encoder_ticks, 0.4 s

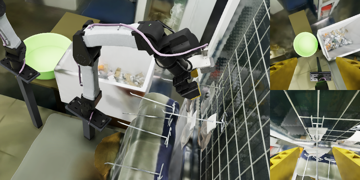R joints -78 88 109 -63 -14 -12, 116 -598 710, 38 -66 -65, -87 -49 0, 81. L joints 13 78 96 -84 7 11, 274 268 636, 43 -2 -90, 0 -100 2, 94. Camera -490 -666 1300, 59 28 -76, 54 -83 12
1159,3047,3287,1328,1892,1916,81,2197,2931,3144,1094,2123,2176,94

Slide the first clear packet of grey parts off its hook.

1165,3072,3309,1329,1911,1926,75,2197,2931,3144,1094,2123,2176,94
